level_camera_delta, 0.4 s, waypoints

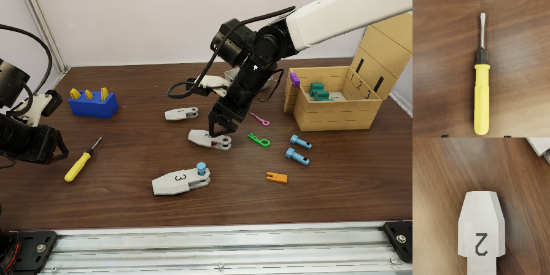R 19 383 485, -42 89 16, 36 0 93, 70. L -327 368 384, 12 86 50, 97 0 -23, 36. Camera 454, -2 66 75, 100 3 0

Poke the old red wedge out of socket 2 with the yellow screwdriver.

R473553510501500502501 L500500500500500500499
